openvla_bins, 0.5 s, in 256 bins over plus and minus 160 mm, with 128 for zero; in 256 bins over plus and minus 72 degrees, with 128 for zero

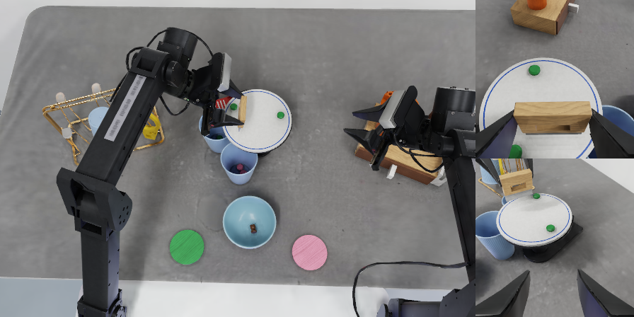R 232 -70 827, -73 -21 65, 51 -80 31, 39. L 3 -104 879, 78 28 56, -7 93 -37, 58. Camera 976, -2 -37 -93

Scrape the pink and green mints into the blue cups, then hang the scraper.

128 128 128 128 128 128 112 176 125 128 128 126 123 46
